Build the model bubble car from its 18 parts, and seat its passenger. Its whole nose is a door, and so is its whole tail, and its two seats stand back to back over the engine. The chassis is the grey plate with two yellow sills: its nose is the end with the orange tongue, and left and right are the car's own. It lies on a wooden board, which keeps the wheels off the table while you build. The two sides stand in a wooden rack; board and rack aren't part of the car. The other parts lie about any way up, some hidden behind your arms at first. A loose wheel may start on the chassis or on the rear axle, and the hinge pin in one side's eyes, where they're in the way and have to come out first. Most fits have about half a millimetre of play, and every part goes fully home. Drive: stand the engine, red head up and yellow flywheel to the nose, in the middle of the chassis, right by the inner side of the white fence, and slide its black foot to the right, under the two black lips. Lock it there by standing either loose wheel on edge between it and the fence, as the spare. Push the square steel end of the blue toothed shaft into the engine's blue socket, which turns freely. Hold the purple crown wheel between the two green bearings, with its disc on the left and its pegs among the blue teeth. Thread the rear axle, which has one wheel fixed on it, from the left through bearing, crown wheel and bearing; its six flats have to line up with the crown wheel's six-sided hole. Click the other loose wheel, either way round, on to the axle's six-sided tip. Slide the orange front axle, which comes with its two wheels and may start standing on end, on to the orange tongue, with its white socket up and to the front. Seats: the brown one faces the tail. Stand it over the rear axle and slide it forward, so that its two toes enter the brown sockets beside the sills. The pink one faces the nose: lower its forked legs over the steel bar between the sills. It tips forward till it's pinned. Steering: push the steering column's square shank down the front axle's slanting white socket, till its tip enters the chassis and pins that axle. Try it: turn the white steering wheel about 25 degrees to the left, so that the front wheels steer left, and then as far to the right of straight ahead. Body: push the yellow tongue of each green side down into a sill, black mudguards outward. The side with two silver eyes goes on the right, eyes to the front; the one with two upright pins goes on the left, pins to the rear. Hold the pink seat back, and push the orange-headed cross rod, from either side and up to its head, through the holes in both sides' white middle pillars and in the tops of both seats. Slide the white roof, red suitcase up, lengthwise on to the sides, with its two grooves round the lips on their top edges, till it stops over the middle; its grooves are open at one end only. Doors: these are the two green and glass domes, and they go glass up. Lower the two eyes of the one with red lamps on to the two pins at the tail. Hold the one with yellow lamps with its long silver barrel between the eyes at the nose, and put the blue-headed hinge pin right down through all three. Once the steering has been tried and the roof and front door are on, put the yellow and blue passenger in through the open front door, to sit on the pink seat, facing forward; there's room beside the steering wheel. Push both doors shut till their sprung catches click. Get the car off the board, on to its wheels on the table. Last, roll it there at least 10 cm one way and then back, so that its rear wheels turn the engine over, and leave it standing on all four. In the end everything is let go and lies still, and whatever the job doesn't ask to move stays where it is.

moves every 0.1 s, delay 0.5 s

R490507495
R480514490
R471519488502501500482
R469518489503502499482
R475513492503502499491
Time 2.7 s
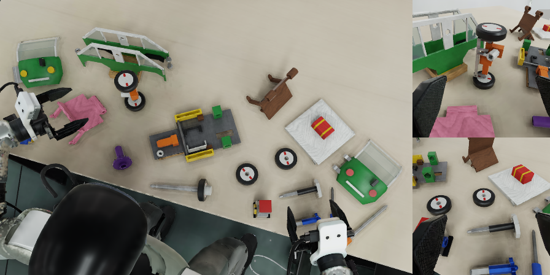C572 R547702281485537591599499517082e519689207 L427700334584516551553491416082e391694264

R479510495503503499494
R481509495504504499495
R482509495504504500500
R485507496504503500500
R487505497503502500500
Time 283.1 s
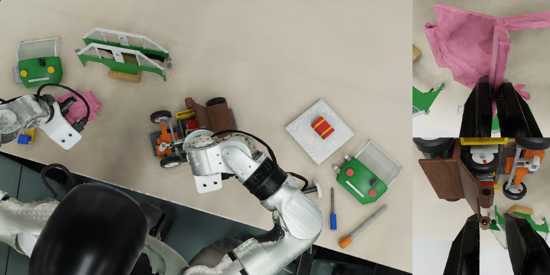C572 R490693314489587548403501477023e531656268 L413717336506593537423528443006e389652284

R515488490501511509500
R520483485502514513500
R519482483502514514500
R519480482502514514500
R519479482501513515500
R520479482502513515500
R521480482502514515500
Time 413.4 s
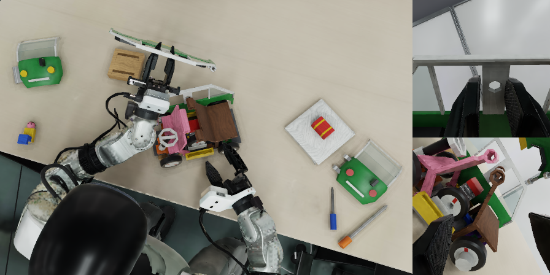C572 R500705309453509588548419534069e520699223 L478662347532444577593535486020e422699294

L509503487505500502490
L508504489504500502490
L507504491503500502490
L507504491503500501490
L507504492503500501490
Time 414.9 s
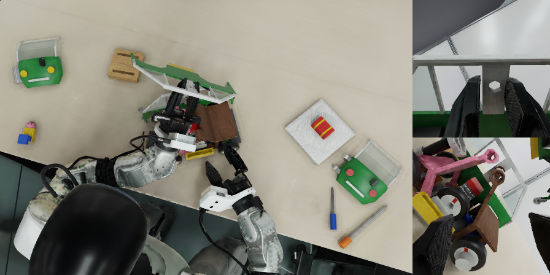C572 R500705309453509588548419534069e520699223 L489664331537435566590544493020e427702292

hold
hold
R509486506501500501500
R518473513501500502500
R522457516500501504493
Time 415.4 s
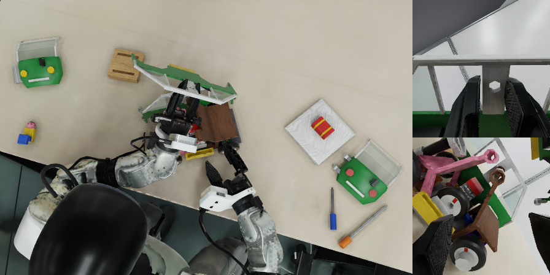C572 R500705309453509588548419534069e520699223 L490664330537434566590544493020e428702292

R520450516498502506493
R513453512495502505491
R509459510492502504494
R505465507490502502492
R503468506489503501495
R502471505488503499493
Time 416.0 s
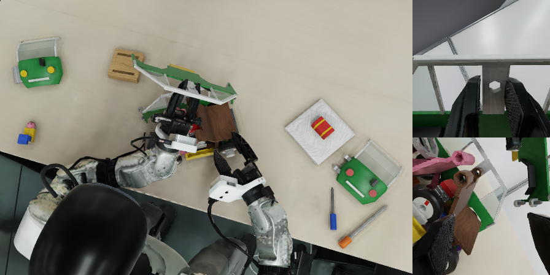C572 R505693314452508588550420534063e525696228 L490664330537434566590544493020e428702292

R501472504488503499495
R500473503487502498492
R499473503486502498494
R497475502486502498494
R496479501486502498500
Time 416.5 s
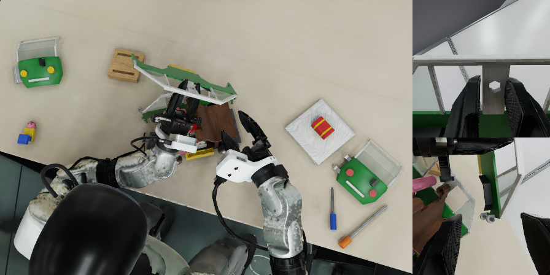C572 R506678317453517587552426542053e533688235 L490664330537434566590544493020e428702292

R495483501487502497495
R494483501488502496500
R491486500489502494500
R489488499490503492500
R491497498491505492500
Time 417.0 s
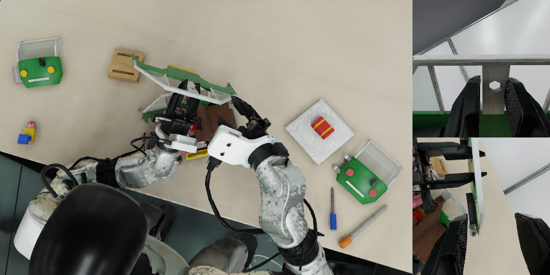C572 R503663318454534582547431555043e538674247 L490664330537434566590544493020e428702292

R494503499493507494500
R496506499494506495500
R496502499497506496500
R499499501498505498500
R500500501497506497500
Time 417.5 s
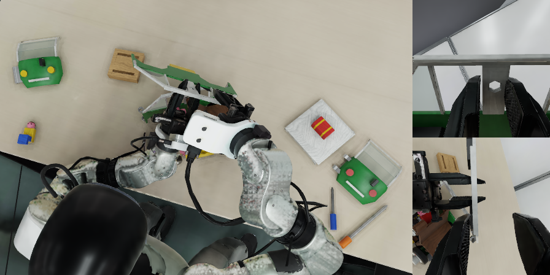C572 R496655317458550576538434565039e537658257 L490664330537434566590544493020e428702292

R500501501497508495500
R499503501496510494500
R501503501496509496500
R504500502498506498500
R504498502500504500500
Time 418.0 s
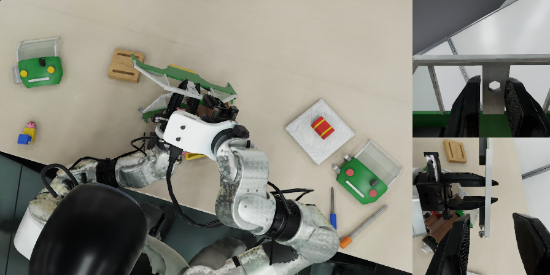C572 R493657316466559574535435568039e534651262 L490664330537434566590544493020e428702292

R503495503
R502494503502502502500
R502494503
R502494503
R501495502
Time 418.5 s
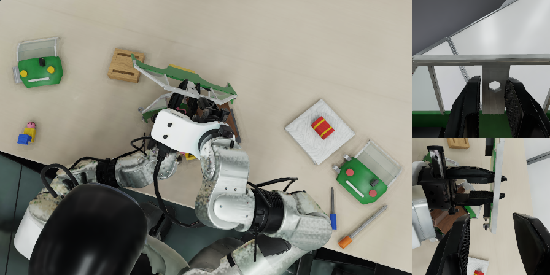C572 R492659315477565572535436569039e530646266 L490664330537434566590544493020e428702292

R501497502
R500498501
hold
hold
hold
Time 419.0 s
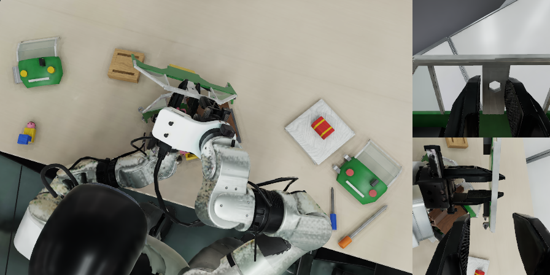C572 R492659315478565573537437568039e530646266 L490664330537434566590544493020e428702292

R498504508500500499486
R496507514500499499486
R497508513499499498493
R498508511
R497508510
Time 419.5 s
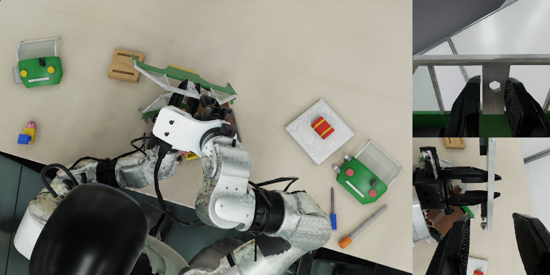C572 R492658316478564574538436567039e530646266 L490664330537434566590544493020e428702292

R497506507
R499506506
R499506506
R498507507
R498507506e500499499
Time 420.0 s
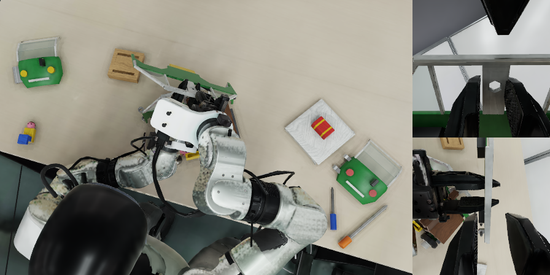C572 R491660320478564573537436567026e529647268 L490664330537434566590544493020e428702292

R498506506e501498498
R497509504
R497506503
R497504501499499500474
R498503499499499500474
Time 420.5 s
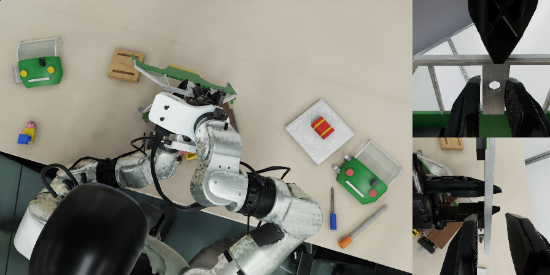C572 R490662324478564574537435567026e528649270 L490664330537434566590544493020e428702292

R499502500500499500489
R500500500501500500494
R500500500501500500494
R500499500500500500494 L501499498
L501499498
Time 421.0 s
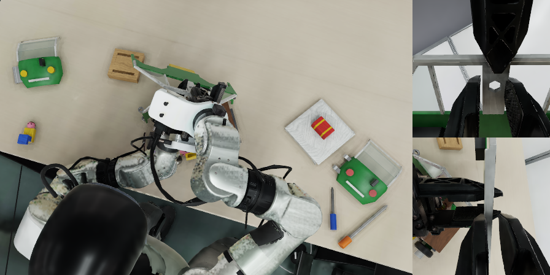C572 R489664325478565573536436568009e528649270 L490665331537435566590544493020e428702292

hold
hold
hold
L500499499500501500514
L500500499500501500511
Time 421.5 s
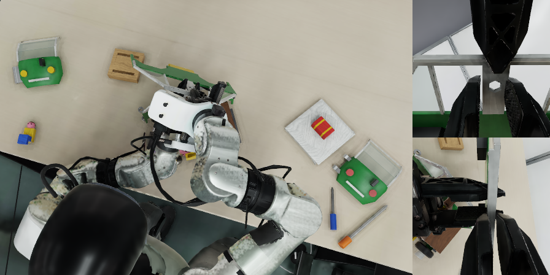C572 R489665325478565573536436568007e528649270 L490665331537435566590544493020e428702291

L500500500500500500508
L499502503
L499502503
L499502503
L499501502
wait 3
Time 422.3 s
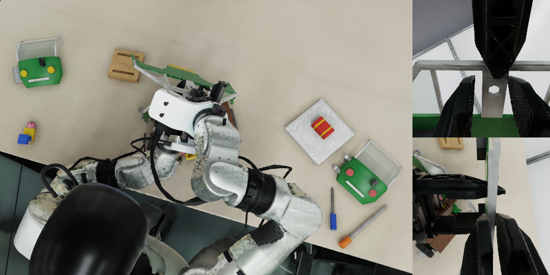C572 R489664325478565573537436568007e528649270 L490664330538434565590543492030e428702291

L497506495
L494510490
L494511487
L497505489
L498504491
L498504491
L498505491
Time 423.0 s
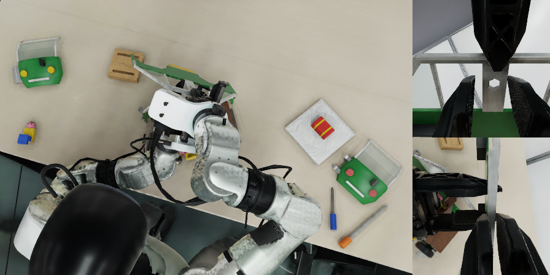C572 R489664325478565573536436568007e528649270 L489666330537435567590544493030e427702291

L498505491
L498505491
L498505491
L498503493
L499502495
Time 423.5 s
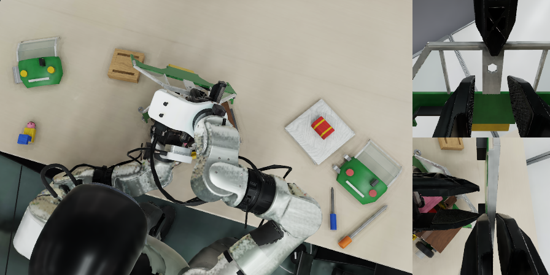C572 R489664325478565573536436568007e528649270 L487669326537435566590544493030e425704288

L500500496
L501500496
L501500497
L501501497
hold
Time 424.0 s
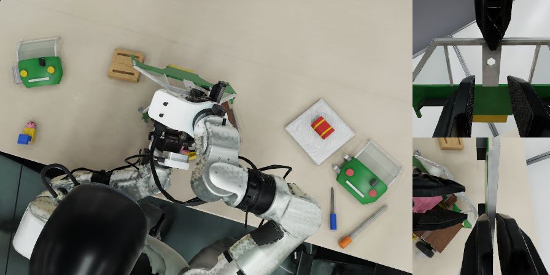C572 R489664325478565573536436568007e528649270 L486671324537435566590544494030e423705287

hold
hold
hold
hold
L494508495498503507500
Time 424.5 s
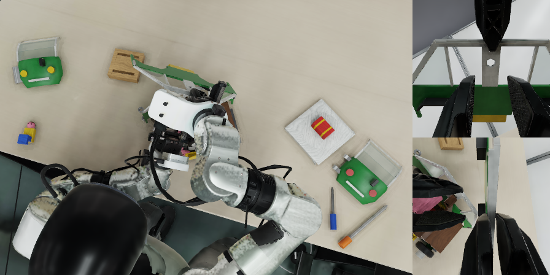C572 R489664325478565573536436568007e528649270 L486671324537435566590544493030e422705286

L487515489497506514500
L482521483496508519513
L481522479496509518513
L481523478496509518522
L480524477496509518516
L488514484497506511508
L488515484497506511512
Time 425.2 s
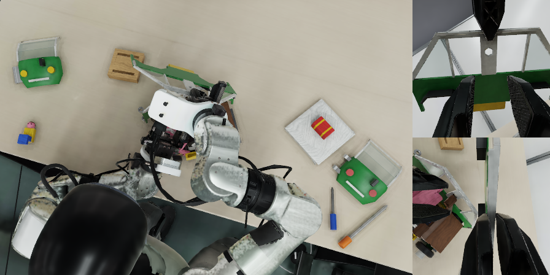C572 R489664325478565573536436568007e528649270 L482676321547441566584554488032e415703285

L485519483496506513512
L486517486497505512506
L489514487497505509500
L489514488497505510500
L487516488497505511500
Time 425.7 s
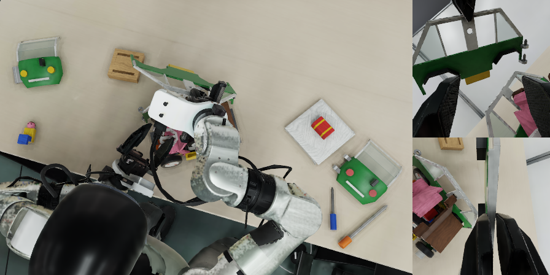C572 R489664325478565573536436568007e528649270 L474686313567460562565572476059e397695281

L491511491498504507500
L492510492498503506500
L493510494498502507500e494489494
L493510495498502507500
L495506496499502506500
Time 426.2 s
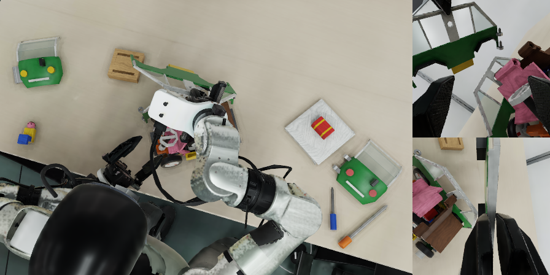C572 R489664325478565573536436568007e528649270 L468693307578476558548582469068e390686279

L495506496499503506500
L495507495498502506500
L494508495498502506500
L496506497498501504500
L497504498499501503500
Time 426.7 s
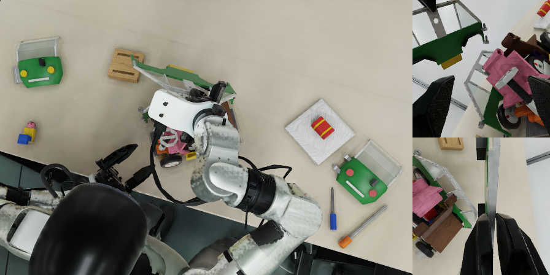C572 R489664325478565573536436568007e528649270 L465697304582485555539585465068e387680277

L499503499
L499503499
L499503500
L499503500
L499503500
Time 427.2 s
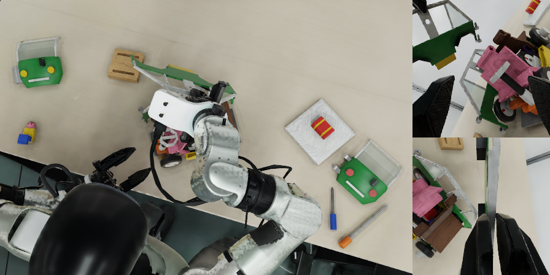C572 R489664325478565573536436568007e528649270 L463699302585491552532587463068e386676278

L499502500
L499502500
hold
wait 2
R497497497496495497494
R495493494491490494494
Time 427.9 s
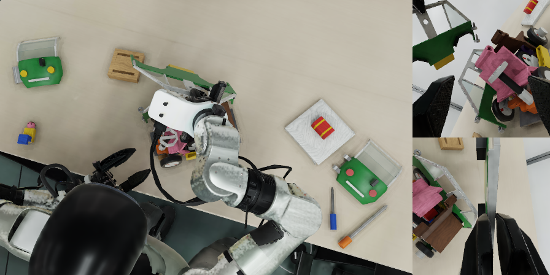C572 R489664325478565573536436568007e528648270 L463699302585492552531587462068e386676278

R499491489487487491494
R503495485485487490494
R507498481485488489494
R508500479485488489494
R511502476485489488494
R511504475485490488494
R512509473484491488494
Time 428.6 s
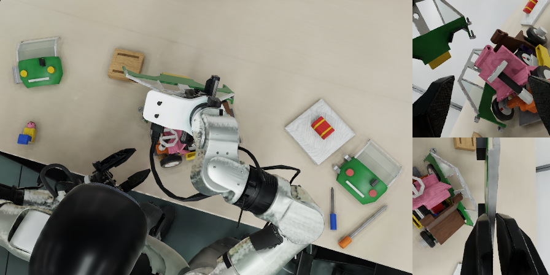C572 R488661322475573563522441577007e527642267 L463699302585492552531587462068e386676278

R513512471483491489494
R514519471482493489494e501492488
R513524471482494489494e501492489
R509535477479495490494
R508543484477496490494
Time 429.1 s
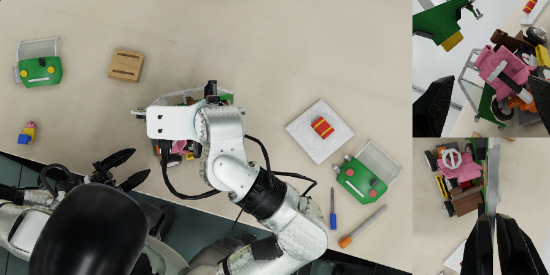C572 R491660312480589542497457590007e527635262 L463699302585492552531587462068e386676278

R502542499482498491494
R500538509487499492494
R498528512492500495494e486499518
R498521513496502498494e487497512
R496518510497502500494
